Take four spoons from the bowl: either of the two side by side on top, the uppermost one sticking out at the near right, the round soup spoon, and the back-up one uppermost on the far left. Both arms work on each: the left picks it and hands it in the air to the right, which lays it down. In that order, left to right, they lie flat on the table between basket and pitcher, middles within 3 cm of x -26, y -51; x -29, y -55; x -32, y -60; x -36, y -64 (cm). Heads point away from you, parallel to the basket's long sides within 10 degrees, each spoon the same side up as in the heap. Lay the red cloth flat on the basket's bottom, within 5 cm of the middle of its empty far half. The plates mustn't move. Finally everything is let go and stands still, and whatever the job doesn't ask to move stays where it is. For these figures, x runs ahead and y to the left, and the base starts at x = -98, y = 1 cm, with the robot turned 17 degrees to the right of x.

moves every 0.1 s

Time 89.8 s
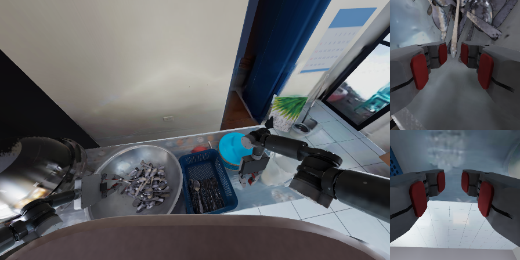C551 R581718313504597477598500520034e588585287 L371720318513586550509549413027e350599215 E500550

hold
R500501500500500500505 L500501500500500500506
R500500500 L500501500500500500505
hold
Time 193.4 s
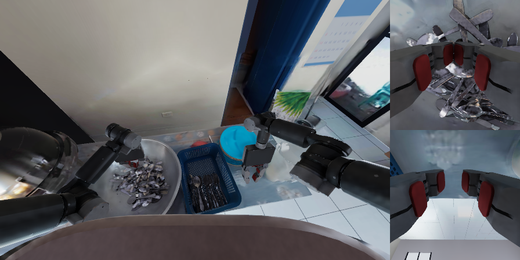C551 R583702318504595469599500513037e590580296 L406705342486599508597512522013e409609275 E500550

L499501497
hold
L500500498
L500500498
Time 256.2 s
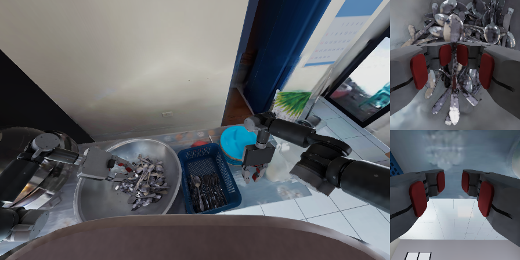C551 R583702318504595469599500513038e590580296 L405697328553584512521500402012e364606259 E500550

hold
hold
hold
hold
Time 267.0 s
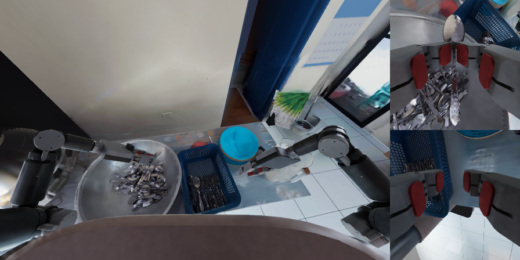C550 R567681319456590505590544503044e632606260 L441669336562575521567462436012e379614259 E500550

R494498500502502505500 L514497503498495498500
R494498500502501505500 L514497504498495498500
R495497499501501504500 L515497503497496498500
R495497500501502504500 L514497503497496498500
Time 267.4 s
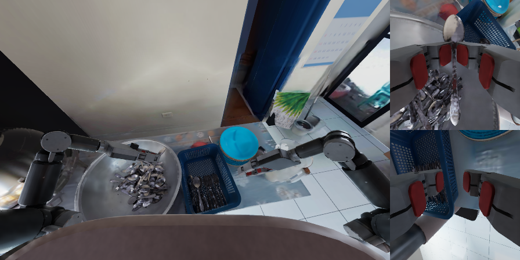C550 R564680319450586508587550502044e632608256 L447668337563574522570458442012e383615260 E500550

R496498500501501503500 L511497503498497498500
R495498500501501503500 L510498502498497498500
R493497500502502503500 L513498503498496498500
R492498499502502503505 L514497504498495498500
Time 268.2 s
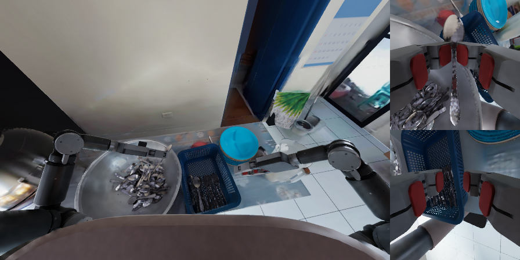C550 R558678319443581514582558502044e632612249 L457667340564573525574451455012e392617260 E500550

R493498499501501502500 L511499502499497498500
R491497500501502502500 L513501503498496499500
R489497500e500501495 L514501502497497499500
R490498499501501502500e500501495 L514499503498497498500
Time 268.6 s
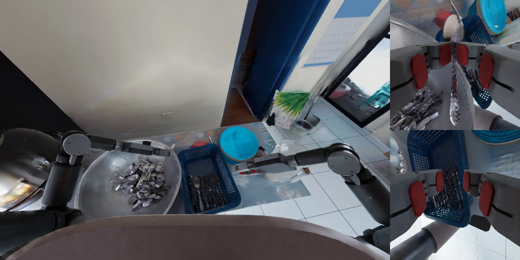C550 R555677320441579517580560501044e631613247 L462667341564573526576449459012e395617260 E500550

R490497499501501502500 L514500504498497498500
R490497499501502502500 L514500504498497499500
R489497500 L514500503498496499500
R489498499501501501500 L514501503498497498500
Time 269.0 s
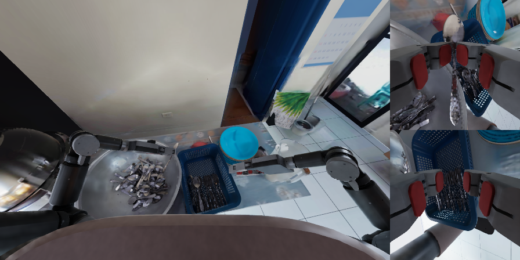C550 R550676320439577520578562500044e629615244 L468667343564572528577446466012e400618260 E500550

R488497500501501501500 L514503503499497498500
R487497499501501501500 L513503503499497499500
R487497500501502501500 L514503502498498499500
R487497499 L514503504498498499500
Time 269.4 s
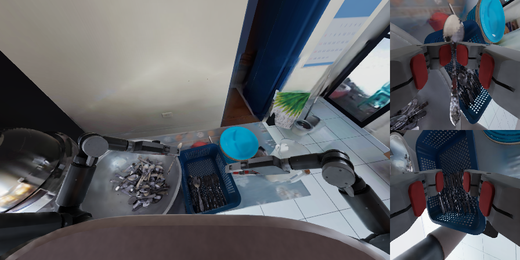C550 R545675320439576522578563499043e626617243 L474669345564571529577443470012e404618259 E500550

R488497499501501501500 L513503504498497499500
R488497500501501502500 L513502503498497499500
R490498499501501501505 L512502503
R490497500 L512502503499498499500
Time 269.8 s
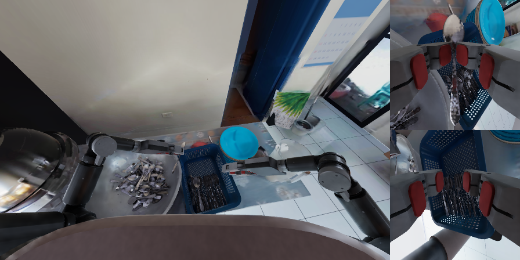C550 R541674320438575524577564499044e623618242 L478670346564571530577442473012e408617259 E500550

R488497500501501501500 L512502503499497498500
R487497499e487506494 L514503503499497498500
R488497499500502501500 L513504502498497499500
R487497500501502501500 L514503503498497499500e499499503
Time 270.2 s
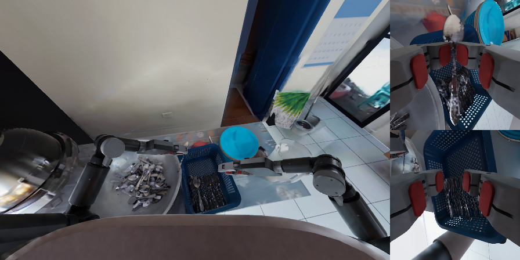C550 R536673320438574526576565498044e618621241 L483672348564570532577440478012e411617258 E500550

R487497500 L514503504498498499500e496499503
R487497500501501501500 L512504503499498500500
R490498499501502501505 L511502502499498499500
R490498500 L512501502499498499500
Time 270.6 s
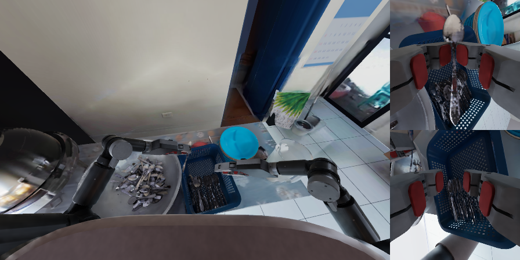C550 R531673320438573529576565498043e614622239 L489673350563570533577439483012e412617259 E500550

R488497500 L512503503498497499500e499499503
R487496501501501501500 L514503503498498498500e496499504
R488497501 L512504503499498499500
R487497499501501501500 L513503504499497499500
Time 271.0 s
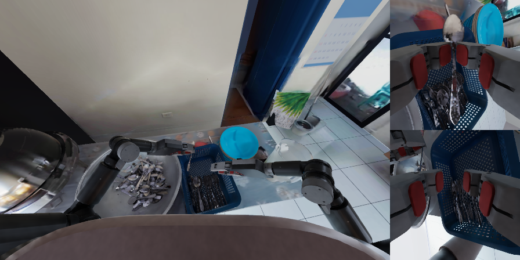C550 R526672321438572531575566498043e610623238 L495675351563570534576437488012e413616260 E500550

R487497500 L514503503498497499500
R488498500500501501500 L513503503498498499500e498497506
R490497501 L512502503499498499500e493498507
R489497500501501500500 L504501501
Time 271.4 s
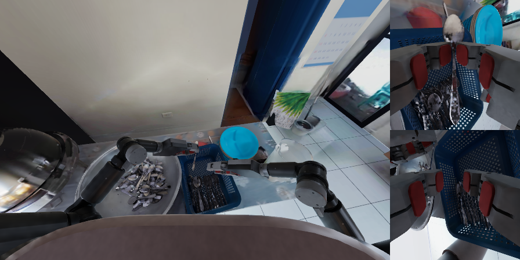C550 R521671321438571532575567497042e605624238 L500676352563569534576435492012e413616261 E500550

R487497501501502500500
R485497500
R485497501500501501500
R486497501 Le491499505
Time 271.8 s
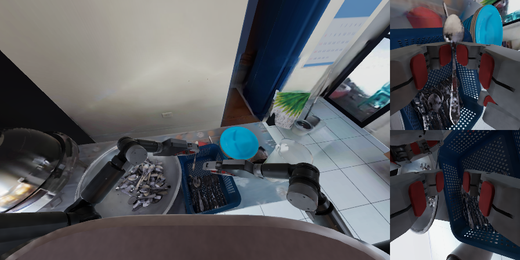C550 R515670321438571534574567496041e600625237 L500677352563570534576435492012e413616261 E500550

R487497501501501500500 Le489499506
R488497501
R492498500
R494498500500501501500
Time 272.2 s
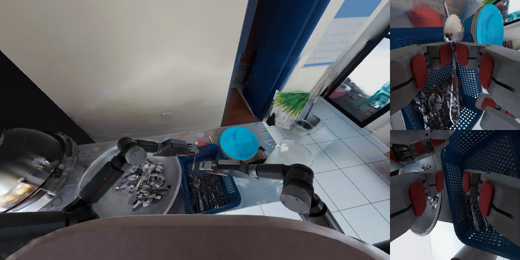C550 R511669322438570535574567496041e597625237 L499677352563570534576436492012e411616262 E500550

R493498500
R491499500
R492499501501501500500
R493498501 Le493499504
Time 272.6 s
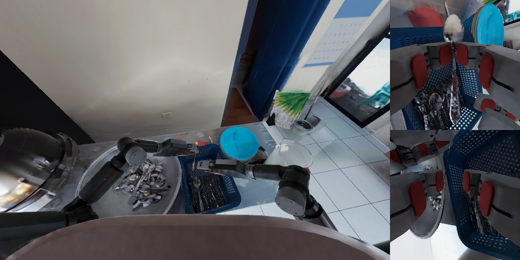C550 R508669323438570537574567496043e594625236 L499677352563570534576436492012e411616262 E500550

R494498499 Le493499504
R495498500
R495499500
R495499501e490499496
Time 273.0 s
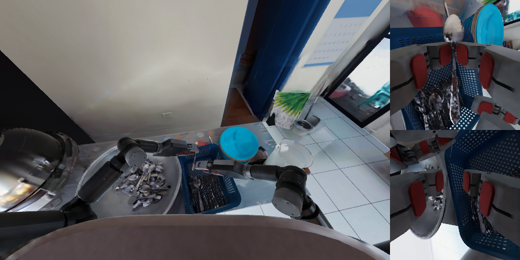C550 R506669322438570537574567495044e593625236 L499677352563570534576436492012e409616263 E500550

R496499501e489499495
R496498500
R497498500500501500505
R497499500
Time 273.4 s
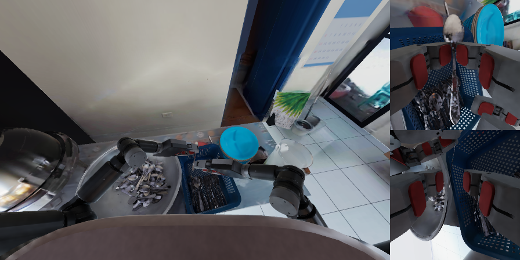C550 R504668323439570537574567495042e589625236 L499677352563570534576436492012e409616263 E500550

R497500500
R498499500
R498499500
R497499500e493499494
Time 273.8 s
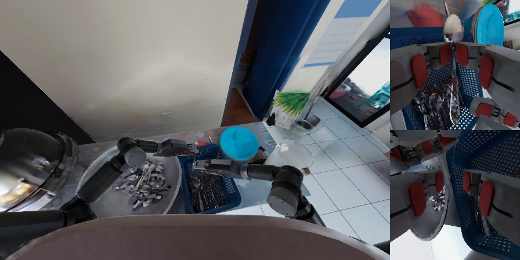C550 R503668323439570537574567495042e588625235 L499677352563570534576436492012e409616263 E500550

R497499500e492499494
R497499500500501501500
R498499500
R498499500
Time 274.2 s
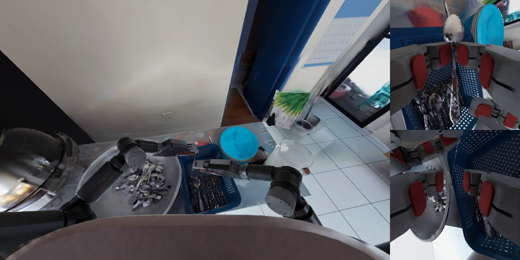C550 R502668323439569538573568494042e586625234 L499677352563570534576436492012e409616263 E500550

R498499500 Le496498503
R498499500 Le496498503
hold
hold
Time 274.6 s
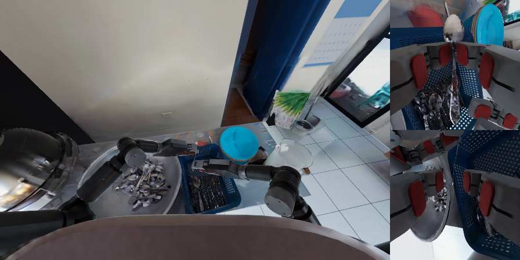C550 R502668323439569538573568494044e585625234 L499677352563570534576436492012e408616263 E500550

hold
hold
hold
hold
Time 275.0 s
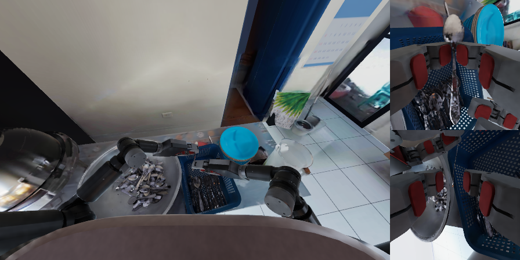C550 R502668323439569538573568494042e585625234 L499677352563570534576436492012e408616263 E500550

hold
hold
hold
hold
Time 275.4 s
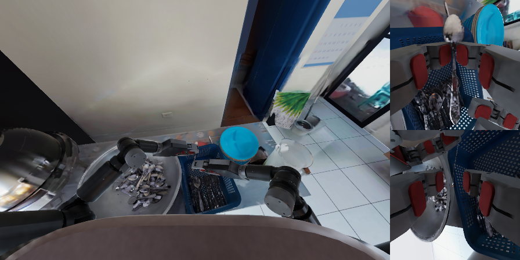C550 R501668323439569538573568494041e585625234 L499677352563570534576436492012e408616264 E500550

hold
hold
hold
hold
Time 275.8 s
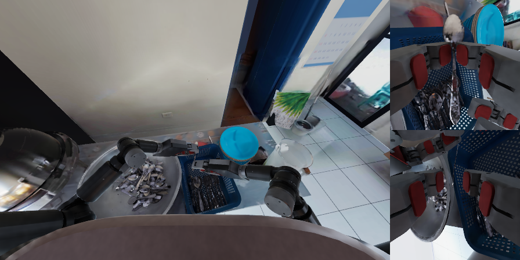C550 R501668323439569538573568494041e585625234 L499677352563570534576436492012e408616264 E500550

hold
hold
hold
hold
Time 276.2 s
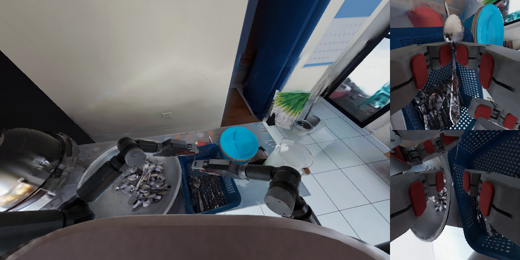C550 R501668323439569538573568494041e585625234 L499677352563570534576436492012e408616264 E500550

hold
hold
hold
hold
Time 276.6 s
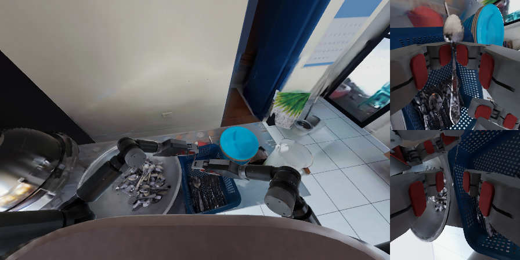C550 R501668323439569538573568494041e585625234 L499677352563570534576436492012e408616264 E500550

hold
hold
hold
hold
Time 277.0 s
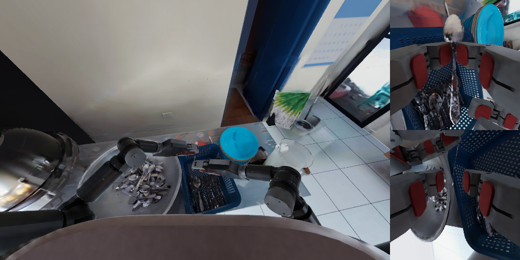C550 R501668323439569538573568494041e585625234 L499677352563570534576436492012e408616264 E500550

hold
R500499500501500500505
hold
hold
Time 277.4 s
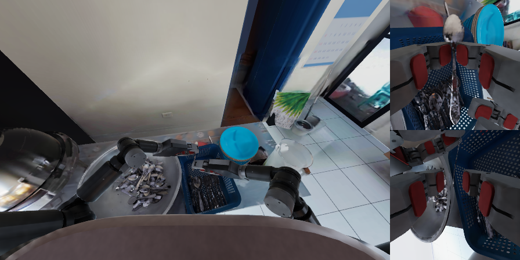C550 R501668323439569538573568495040e585625234 L499677352563570534576436492012e408616264 E500550

hold
R500500500500500500505
hold
hold
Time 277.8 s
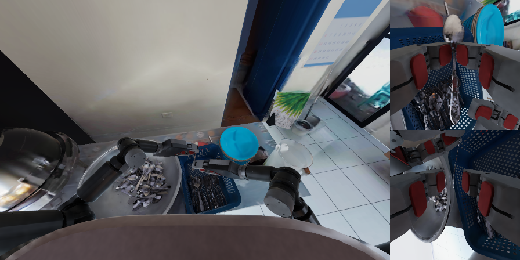C550 R501668323439569538573568495039e585625234 L499677352563570534576436492012e408616264 E500550

hold
hold
hold
hold
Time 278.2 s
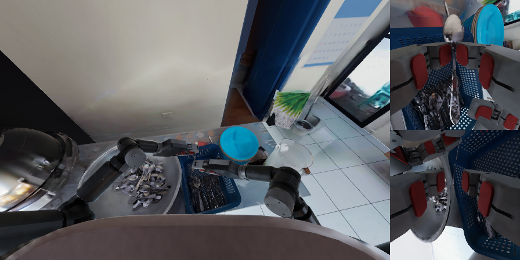C550 R501668323439569538573568495041e585625234 L499677352563570534576436492012e408616264 E500550

R500499500500500500505
hold
hold
hold
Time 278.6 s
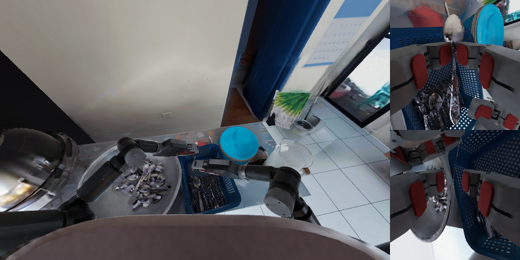C550 R501668323439569538573568495042e585625234 L499677352563570534576436492012e408616264 E500550

hold
hold
hold
hold
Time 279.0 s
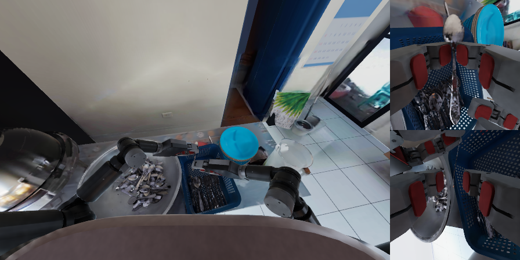C550 R501668323439569538573568495043e585625234 L499677352563570534576436492012e408616264 E500550

hold
hold
hold
R500499500500500500505
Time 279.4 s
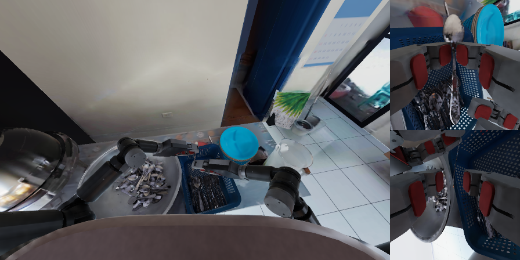C550 R501668323439569538573568495044e585625234 L499677352563570534576436492012e408616264 E500550

hold
hold
hold
hold
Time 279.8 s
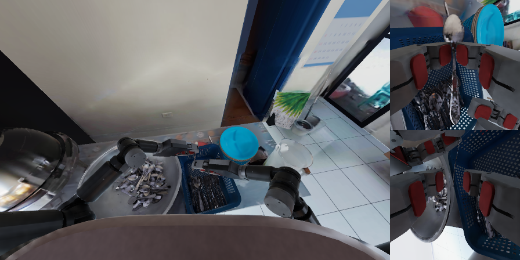C550 R501668323439569538573568495044e585625234 L499677352563570534576436492012e408616264 E500550

hold
hold
hold
hold
